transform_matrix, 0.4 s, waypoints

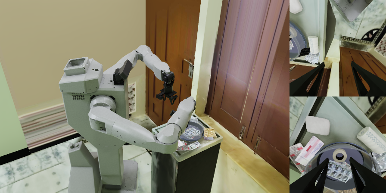R 508 1 51, -16 4 -99, 29 96 -1, 58. L 417 194 127, 5 4 -100, -69 72 -1, 73. Base. Head -6 47. Camera 306 -1476 1309, -3 82 -56, 100 4 0
right matrix: -0.945 0.286 -0.159 0.508 0.284 0.958 0.035 0.001 0.163 -0.012 -0.987 0.051; gripper: 0.058
left matrix: -0.721 -0.691 0.049 0.417 -0.690 0.723 0.036 0.194 -0.060 -0.008 -0.998 0.127; gripper: 0.073
base: 0.000 0.000 0.000
head: -0.100 0.826

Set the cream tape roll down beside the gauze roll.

right matrix: -0.921 0.346 -0.176 0.509 0.340 0.938 0.064 0.007 0.187 -0.001 -0.982 0.044
left matrix: -0.722 -0.690 0.050 0.417 -0.689 0.724 0.036 0.194 -0.061 -0.008 -0.998 0.126; gripper: 0.072
head: -0.100 0.829
